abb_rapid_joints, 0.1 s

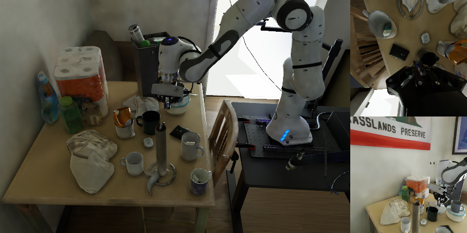R joints 4 14 -3 -121 -3 136 98, 580 3 201, 2 -5 -100, 100 -9 3, 16. Camera 529 982 1000, 1 -75 -66, -100 -3 2
MoveAbsJ [4.5,13.6,-3.3,-121.1,-3.4,135.9,97.6], vmax, fine, tool0;
g_MoveTo 16.1;

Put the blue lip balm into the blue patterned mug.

MoveAbsJ [4.1,9.5,-0.7,-126.4,4.4,138.1,94.1], vmax, fine, tool0;
g_MoveTo 0.0;
